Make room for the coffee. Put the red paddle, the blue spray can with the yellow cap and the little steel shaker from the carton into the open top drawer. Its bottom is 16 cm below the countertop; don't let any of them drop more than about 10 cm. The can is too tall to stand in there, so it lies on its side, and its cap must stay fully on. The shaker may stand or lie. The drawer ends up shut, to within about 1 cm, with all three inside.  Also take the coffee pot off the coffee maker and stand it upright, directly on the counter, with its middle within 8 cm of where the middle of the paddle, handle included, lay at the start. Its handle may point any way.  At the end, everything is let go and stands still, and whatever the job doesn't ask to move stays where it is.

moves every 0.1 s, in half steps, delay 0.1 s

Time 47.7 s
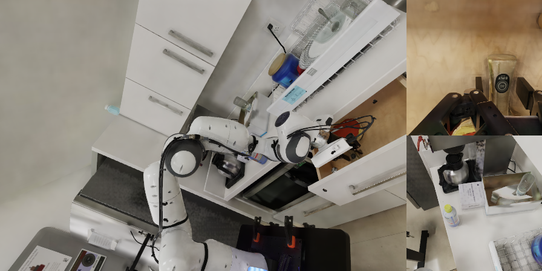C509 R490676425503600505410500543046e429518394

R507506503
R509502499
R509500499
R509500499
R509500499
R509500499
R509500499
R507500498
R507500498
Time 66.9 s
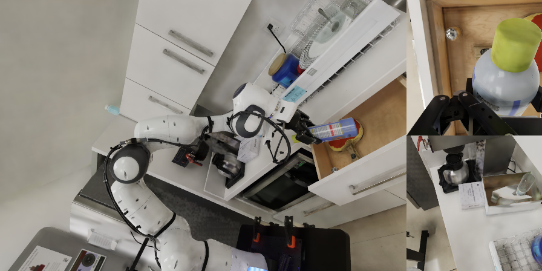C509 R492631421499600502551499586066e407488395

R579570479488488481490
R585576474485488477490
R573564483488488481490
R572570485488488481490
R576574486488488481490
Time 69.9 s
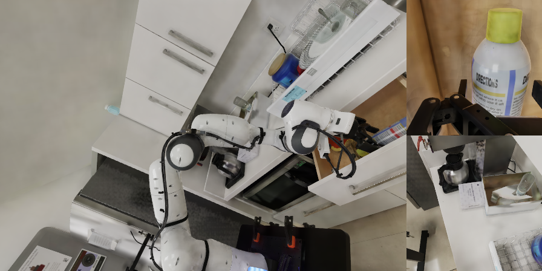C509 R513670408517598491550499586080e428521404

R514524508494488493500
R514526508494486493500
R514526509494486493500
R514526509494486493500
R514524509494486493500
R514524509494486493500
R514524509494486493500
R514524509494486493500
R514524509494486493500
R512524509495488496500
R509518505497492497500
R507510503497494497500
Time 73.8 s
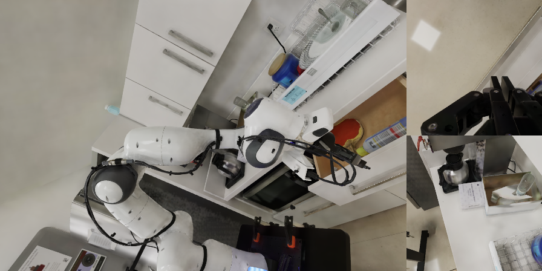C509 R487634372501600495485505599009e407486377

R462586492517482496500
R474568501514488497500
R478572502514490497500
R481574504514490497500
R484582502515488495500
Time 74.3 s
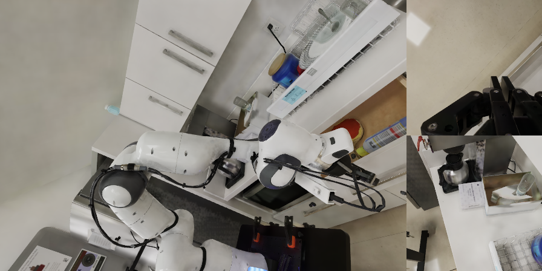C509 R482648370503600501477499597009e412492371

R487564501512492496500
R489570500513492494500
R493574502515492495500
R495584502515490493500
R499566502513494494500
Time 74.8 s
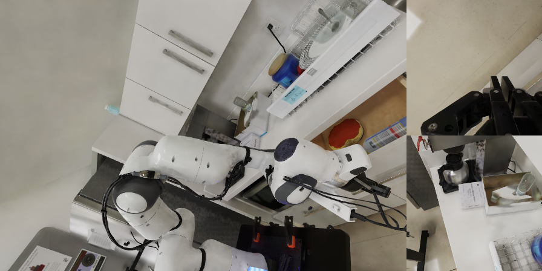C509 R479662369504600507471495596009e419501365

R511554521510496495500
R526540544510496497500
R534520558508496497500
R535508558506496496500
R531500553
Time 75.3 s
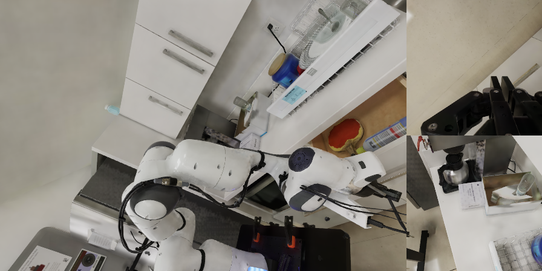C509 R481671374506599511468491594009e424509362

R528496549
R530496556
R532496562
R542496580508500497500
R549496596514498492500
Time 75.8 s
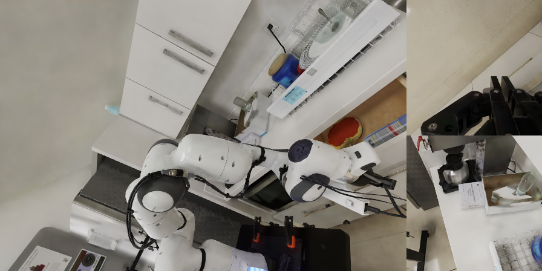C509 R485671382507599512467491594009e426511365

R544496587515498493500
R546496592521496489500
R548496593525494486500
R546496586525492484500
R550494588528490483500
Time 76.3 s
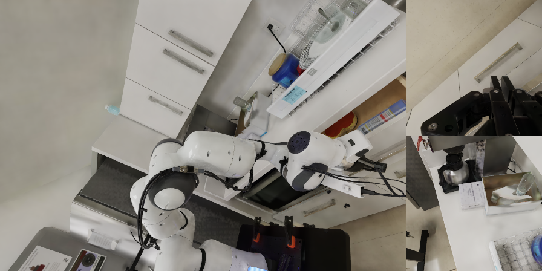C509 R492671397512597521462484591009e428515365

R553494591528488483500
R551494586526488482500
R553494591524488483500
R555492596524488483500
R551492586521490484500
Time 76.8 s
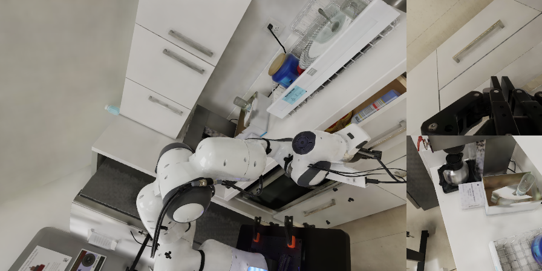C509 R499672411518592535456476586009e430523359

R550490581518492486500
R548490576516492487500
R537488555512494490500
R536488552510496491500
R533488547507496492500
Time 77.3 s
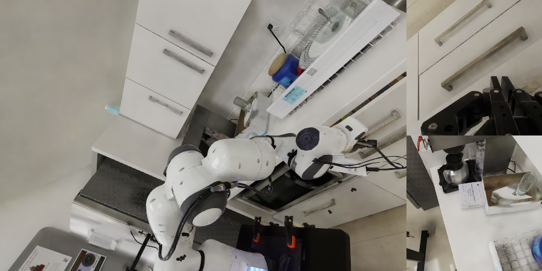C509 R505672422521588542452472583009e432530359

R533488547505496493500
R528486539505496493500
R528486539502496494500
R526486538502496494500
R525486535
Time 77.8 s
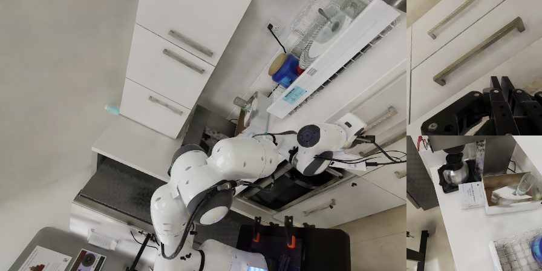C509 R508672427522587544451471582009e433533360

R525486535
R524486533
R522486532
R521486529
R519486522
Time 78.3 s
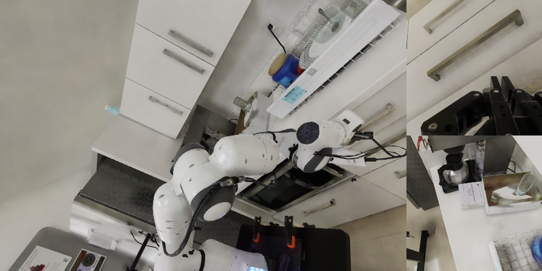C509 R510672431522587544449472581009e434534362

R515486516
R514486514
R513486511
R511486511
R511486511
R511486511
R511486511
R511486511
R511486511
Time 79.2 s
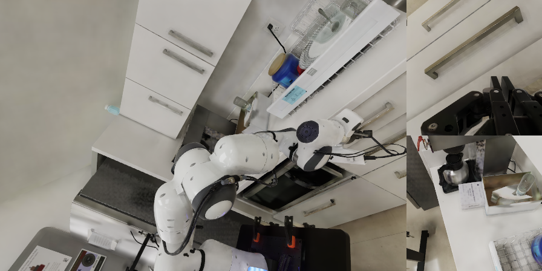C509 R510672432523587544449472581009e434535363

R510486508
R506488507
R501492503
R496494499
R493496497
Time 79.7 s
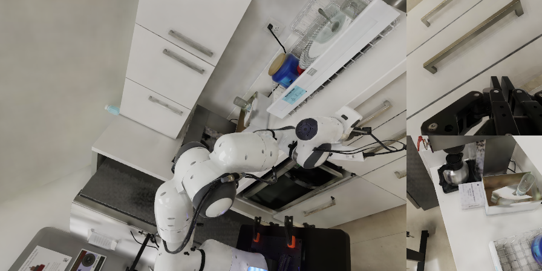C509 R512671434524586544449472581009e434535365

R493496497
R493496497
R493496497
R493496497
R493496497
R493496497
R493496497
R469468464496496500500
R444442434493494497500
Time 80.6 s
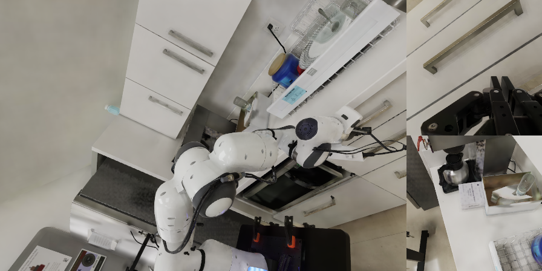C509 R512670433524587544450472582009e433531365

R418420430480486490540
R395406432468480483540
R388410457457474477540
R388416481452472473540
R394420496451470473531
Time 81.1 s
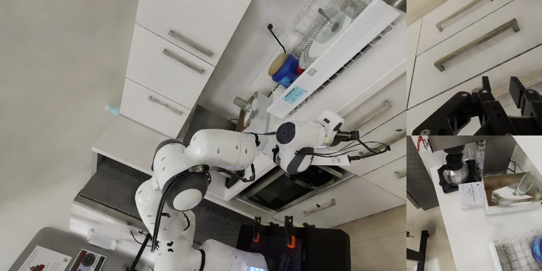C509 R500658426526591533439489579039e427514372

R402420503451474471522
R407420503453474471513
R409420502455474472500
R401418507456468475500
R393416511455464477500
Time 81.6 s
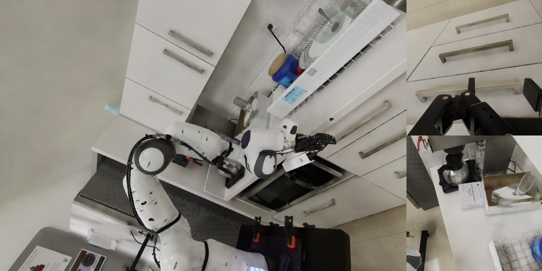C509 R484646430536593511428520566062e411496402

R396424516463466484500
R401432518470468489500e366446571
R406440517477470493500
R430458503481476499500
R434464505487478506500
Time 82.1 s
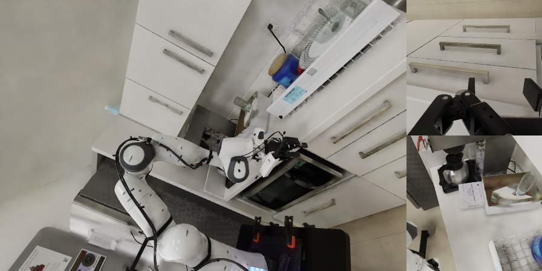C509 R467633438542591502420536549062e388487419

R436464512490478509500
R430460520491476512500
R440466518494480510500
R436466527499480515500
R435468531501480520500
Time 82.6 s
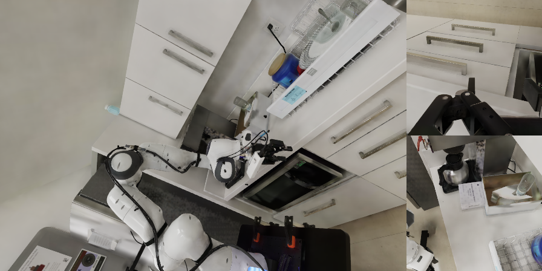C509 R456627445536593504414532540062e374481419

R431464534502480522500
R447470527504482519500
R445470532507482520500
R444472534510480523500
R443470538512480526500
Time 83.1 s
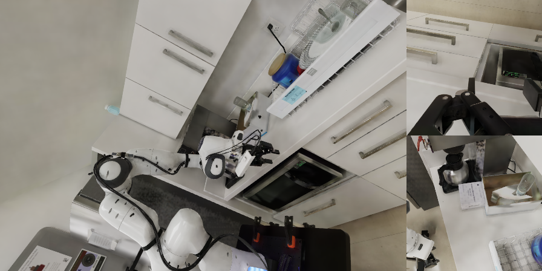C509 R444623454522597509408517534062e367476411

R440466546515480527500
R440464552517480528500
R440462556520480527500
R445460560521478523500
R446460563524478520500
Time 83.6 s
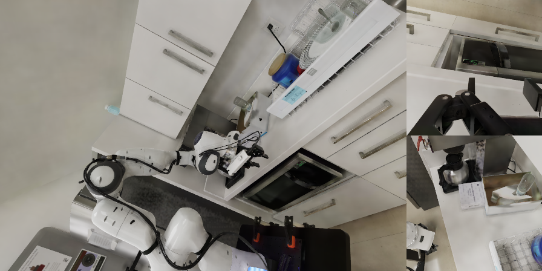C509 R430618464501598520404495526062e369472400

R445462565528478517500
R468474544520484510500
R469476542521484506500
R466476545524482505500
R459474553528480506500
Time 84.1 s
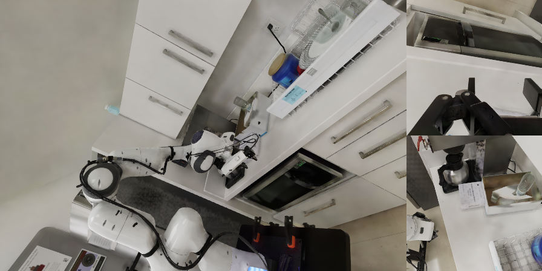C509 R418613475487593535403480516062e370471393

R455472558531480503500
R454472559534480500500
R461476552531482497500
R461478552534480494500
R461478552538480491500
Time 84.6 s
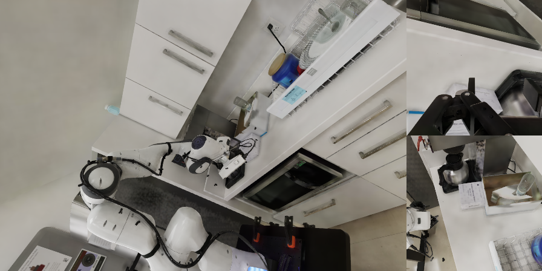C509 R404607486476582552404472501062e370471391

R474484539531484491500
R472484539535484488500
R469484542540484485500
R484492530530488484500
R480496531531488482500
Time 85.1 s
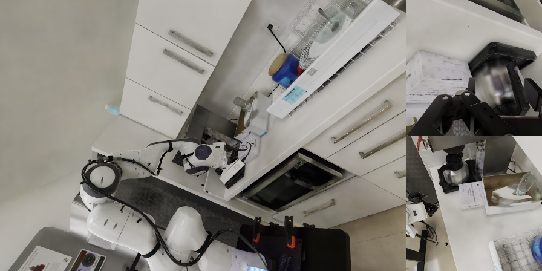C509 R393601497471566570405474485062e370470392

R471500532533488481500
R480508520524490481500
R475516520525490480500
R468516528529490479500
R474520522524492481500
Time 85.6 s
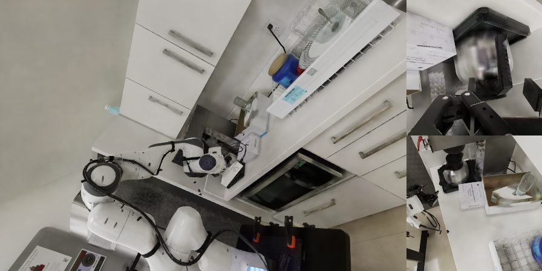C509 R385595506470548582405483475062e368471394

R470524527522494481500
R470528529520498480500
R468526533520498480500
R477534521513498482500
R485540516505504482500
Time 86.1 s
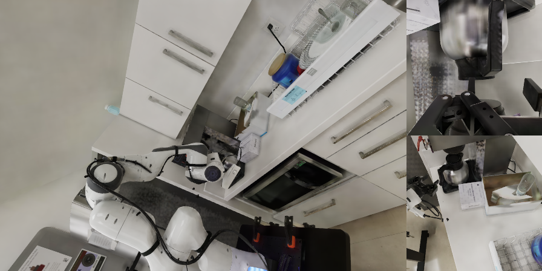C509 R375592515471532590404492472062e364472401

R495542513499510485500
R499538515497512486500
R499536513496510488500
R505538510494510487500
R508538507494508487500
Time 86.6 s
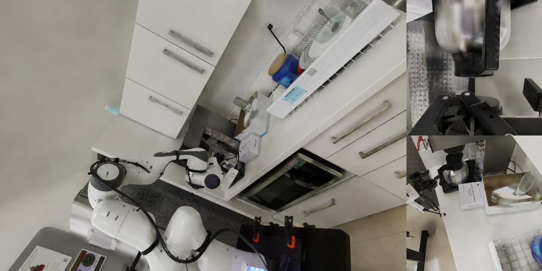C509 R372592520478528593403495478062e360472405

R508538507494508487500
R508540507492506486500
R506540507492506486500
R507540503492504486500
R511542498490502488500
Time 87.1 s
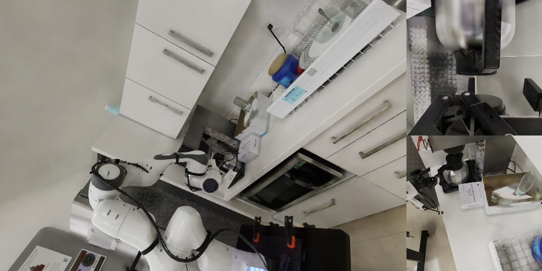C509 R370592523482526595402495483062e358473406

R515540493490500488500
R521540491490500488500
R523538490490502488500
R521538489490500488500
R519538488490500488500
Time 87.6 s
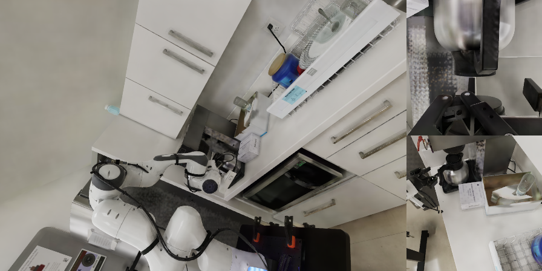C509 R369592523483526595401496483062e357473407

R519538488490500488500
R519538488490500488500
R519538488490500488500
R519538488490500488500
R519538488490500488500
R517536489491500490500
R511528494492500493500
R505516498495500496500
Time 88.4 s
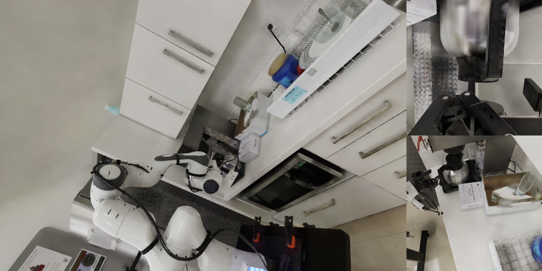C509 R372596522484529594401499484062e356474409

R502508501
hold
hold
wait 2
R498506523498504499500
R496510545498506499500
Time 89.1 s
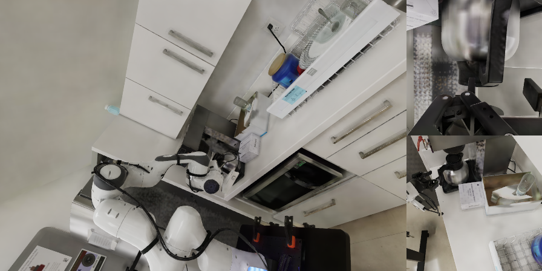C509 R372596522485529594401500484062e354475411

R491512563496508499500
R486516570496506499500
R488518553496504500500e442526546
R494518549495504502500e441528544
R499516542495504502500
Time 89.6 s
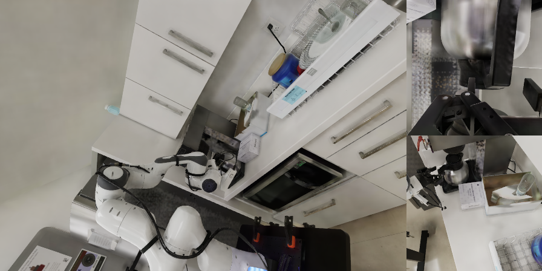C509 R370597532488529595401502487062e349477416

R503512542497506503500
R506510530497506503500
R507508526497506503500e455522522
R507508522496504505500e452520518
R505506521496504505500
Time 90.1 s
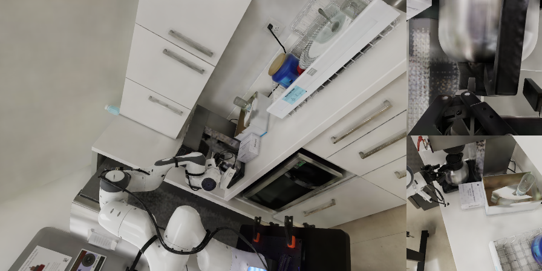C509 R370597538491529595401502490062e342481420

R502508522497504503500
R505510521497504503500
R507508522497504503500e457524518
R507508515496504505500e456522513
R507508509497504503500
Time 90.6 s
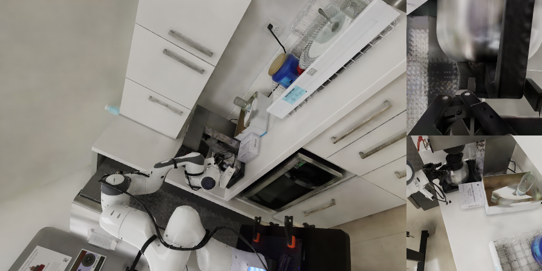C509 R370597542491529595400502490062e336483422

R504510506
R506510502
R509508499496504505500
R509506499498504506500
R509504499498502506500
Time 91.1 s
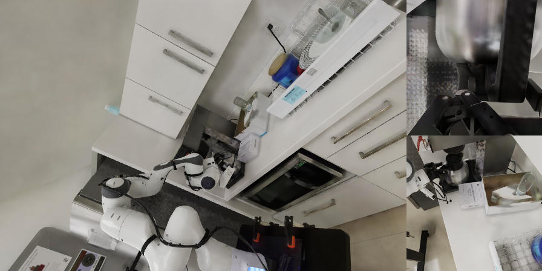C509 R369598542492530595400502491062e332485423

R507504498
R507504498
R507504498
R505504498
R505504498
R503504499
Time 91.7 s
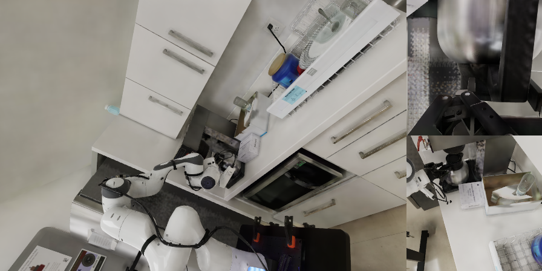C509 R370598542492530595400501492062e332485423

R503504499
R501504498
hold
hold
R501502498497500501460
R501502498497500501460
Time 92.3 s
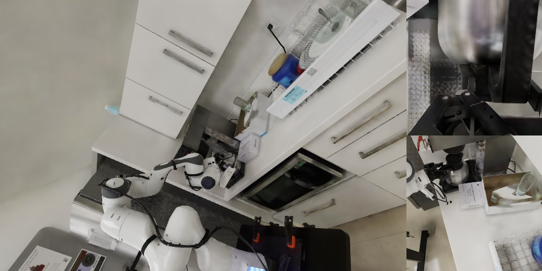C509 R370598542492530595400500492059e332485423

R501502498497500501460
R501502498498500499460
R501502498498500499460
R500502500498500499470
R498502499500500500476
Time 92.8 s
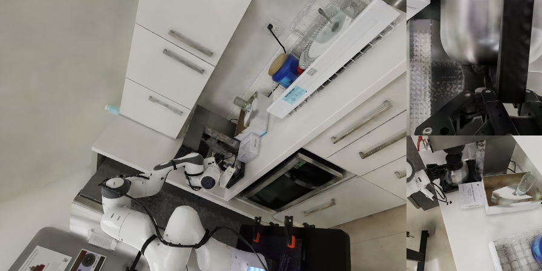C509 R371598542493530595400500492024e332485424

R498502499500500500476
R498502499500500500476
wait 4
R500496500510494502490
R502492501520490503490
R504486501530486505490
R506480500538484506490
R506474500534484507490
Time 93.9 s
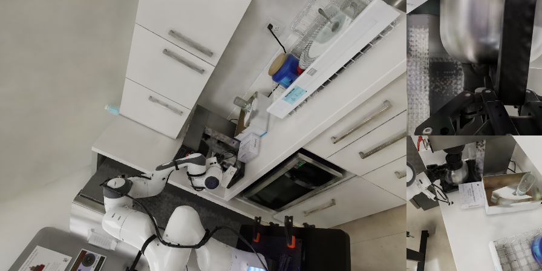C509 R371597543488522597401500487024e331487426

R509468499528486504490
R506472500520490503490
R504474500514494503490
R503474499511496504490
R503476499509496504490
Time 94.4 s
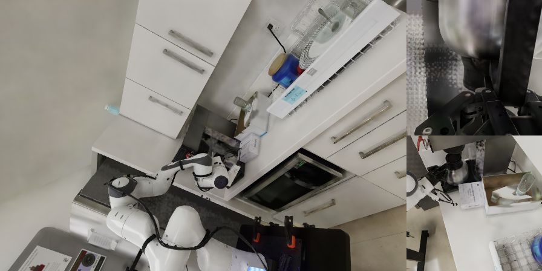C509 R371596543483513598401501483024e331491430

R503476499509496504490
R503476499509496504490
R503476499509496504490
R503476499509496504490
R503476499509496504490
R502476501509498504490
R501478503507500503490
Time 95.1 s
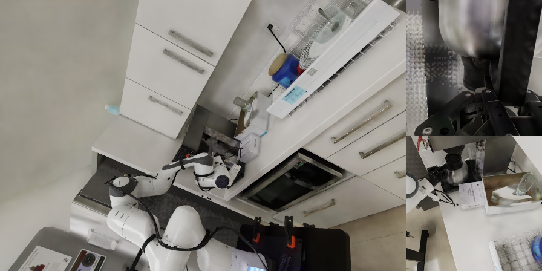C509 R372596542482512598402500482024e332491431

R497478503506500502490
R496478505506500502490
R496478505506500502490
R496470505
R496462505506498500490
R499452504504498500490
R499444504504496500490
R499436504506498500490
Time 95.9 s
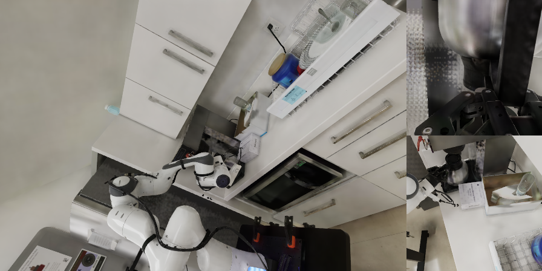C509 R372596542480512597402501480024e333490431

R497432503506498500490
R484434481506494500490
R474440456504492500490
R464450431504488501490
R456454413506486502490e533440425
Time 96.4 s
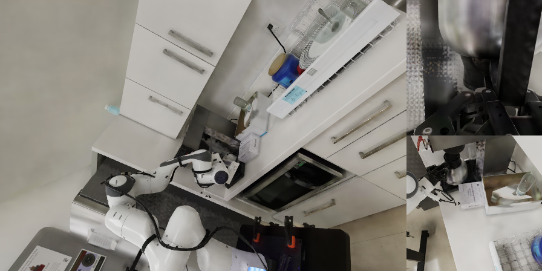C509 R371592538475514596403502475024e335487427

R455456404507484503490e535444426
R457454400509482504490
R475454398511480504490
R495452402511480504490e534466455
R505454425513486505490e518480470
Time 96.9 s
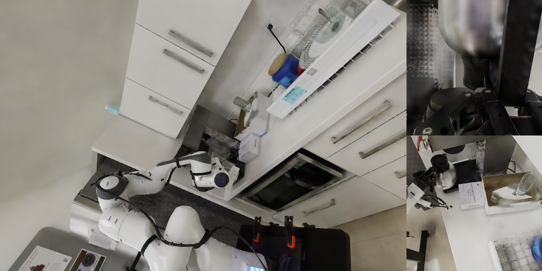C509 R366591520463516591408501462024e338481420

R528454438514486503490
R541458447512484502490
R559464447509480499490
R557466462509486499490e496530545
R569466466509490499490e497534552
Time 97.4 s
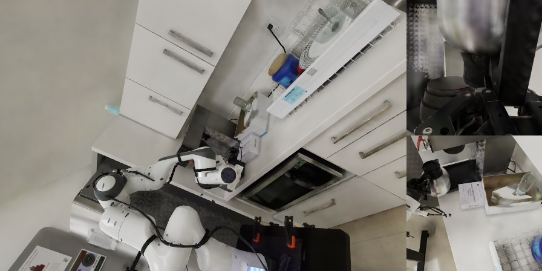C509 R374588507454513588412500453024e341482422

R571468471509492499490
R575472466506490500490
R564472477504492501490
R571468476506498502490e515532544
R573464472506500500490e517532541
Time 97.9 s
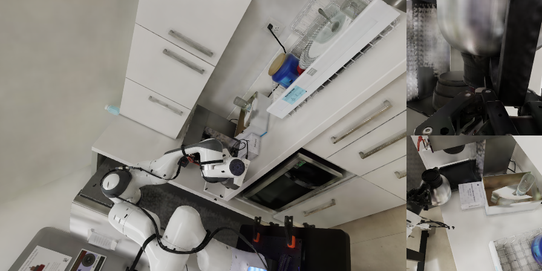C509 R386588498452513587413501451024e344487431

R577464465506502500490
R564468473
R569466471506502502490
R570462467508504501490e532526529
R579460462508506501490e538526529
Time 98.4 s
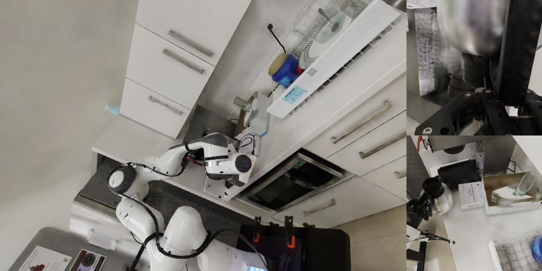C509 R397588490454513588411500454024e349492437

R568462468508506501490
R569466464507508498490
R570464462507510498490
R576462458509510499490e542524520
R566460467509508499490e533524521
